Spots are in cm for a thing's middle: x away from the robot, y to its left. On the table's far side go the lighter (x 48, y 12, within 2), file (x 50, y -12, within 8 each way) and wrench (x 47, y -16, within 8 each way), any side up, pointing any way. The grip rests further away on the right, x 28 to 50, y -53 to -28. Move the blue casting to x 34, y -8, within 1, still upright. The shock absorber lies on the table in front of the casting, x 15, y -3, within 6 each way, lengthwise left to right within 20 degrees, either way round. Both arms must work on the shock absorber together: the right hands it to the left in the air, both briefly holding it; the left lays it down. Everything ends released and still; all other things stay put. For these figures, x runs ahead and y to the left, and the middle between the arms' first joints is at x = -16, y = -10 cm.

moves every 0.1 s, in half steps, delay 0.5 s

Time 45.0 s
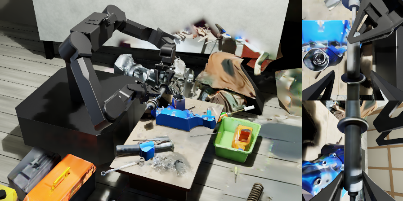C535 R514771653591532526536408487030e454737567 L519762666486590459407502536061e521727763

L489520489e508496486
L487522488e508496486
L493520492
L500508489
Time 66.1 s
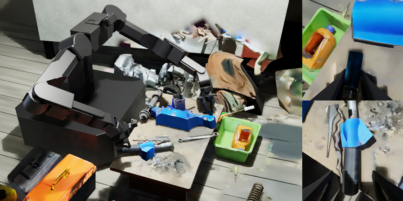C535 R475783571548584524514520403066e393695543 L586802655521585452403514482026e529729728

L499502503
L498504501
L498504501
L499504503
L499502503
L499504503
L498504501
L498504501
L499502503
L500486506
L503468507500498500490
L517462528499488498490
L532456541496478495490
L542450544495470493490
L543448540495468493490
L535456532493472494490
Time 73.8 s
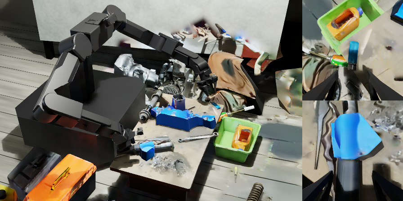C535 R482797573549584523512520403066e400708544 L591787679538586465417515447049e522732754

hold
hold
hold
hold
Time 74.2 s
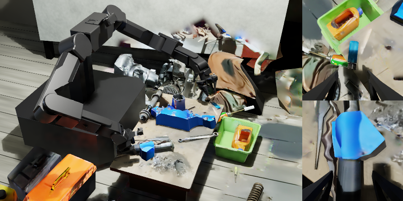C535 R481798574548584524513520403066e401709544 L590787680537586465417514446049e522732755

R503500501500500500460
R503500501500500500460
R501498502500500500460
R499498498500500500460
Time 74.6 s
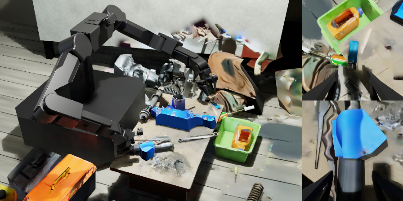C535 R481798574548584524513520403066e401709544 L590787680537586465417514446049e522732755

R500498500500500500460
R501498497500500500460
hold
hold
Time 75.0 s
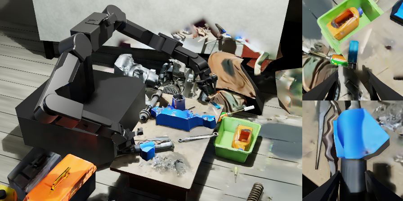C535 R481798575548584524513521403042e401709544 L590787680537586465417514446049e522732755

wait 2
R501478497
R501460497
R518460496
R536462487
R573466473499500492490
R599470461500502489490
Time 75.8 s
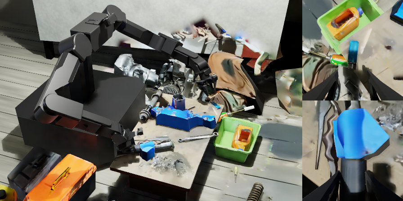C535 R481798575548584524513521403042e401709544 L590787680537586465417514446049e522732755

R606478458500504489490
R594480465501504491490
R562492472500504494490
R545500483499502492490
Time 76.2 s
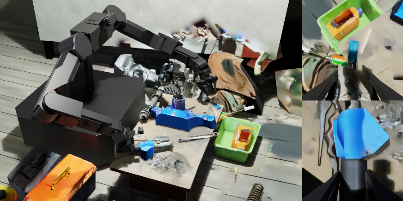C535 R482796573543587525514521403042e402709544 L590787680537586465417514446049e522732755

R529502491499500492490
R522504496500500494490
R516502496
R512504498e501514504
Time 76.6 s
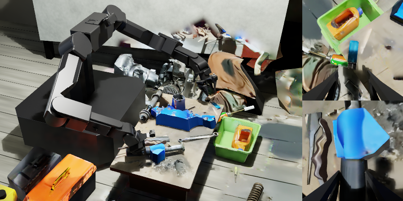C535 R496797567544586524513521403042e409713544 L590787680537586465417514446049e522732755

R511504500e501516504
R511502500
R507500502501500497520
R506500500499502498520
